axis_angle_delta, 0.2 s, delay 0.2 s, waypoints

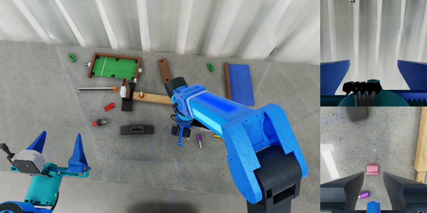R 359 -66 43, 2 2 -100, 99 -16 2, 35. L 246 236 276, 99 -5 -9, 4 100 -5, 84. Camera 138 -2 750, 38 2 -92, 4 -100 0

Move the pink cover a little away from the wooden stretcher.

right position: -0.4 -0.3 0.0; rotation: -0.63 0.77 -0.05 1.1; gripper: 3.6
left position: 0.0 0.0 0.0
